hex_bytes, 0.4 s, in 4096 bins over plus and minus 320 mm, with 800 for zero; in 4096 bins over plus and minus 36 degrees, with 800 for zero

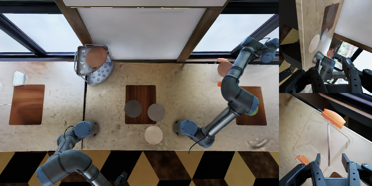R 853 1306 539, -36 92 -12, 79 38 48, 51. L -82 1295 -318, 49 28 82, -20 -89 42, 51. Camera 1485, 2 98 21, 100 -2 0

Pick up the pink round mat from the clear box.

7F88088018138248006CC8008008008008008006D0
